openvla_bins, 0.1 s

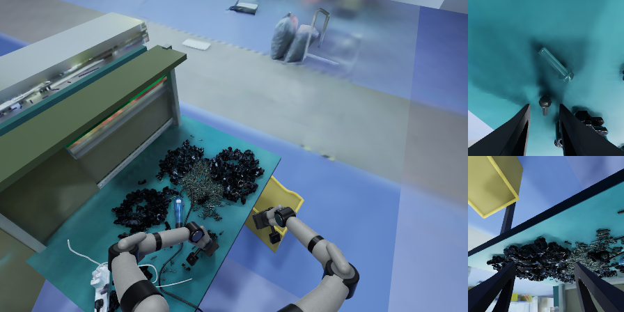R 123 289 1166, -24 23 94, -91 29 -31, 58. L -111 440 1201, 15 50 85, -72 -54 44, 29. Camera 1209, 3 -66 -75

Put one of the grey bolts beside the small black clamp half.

128 128 128 128 128 128 168 128 128 128 128 128 128 76
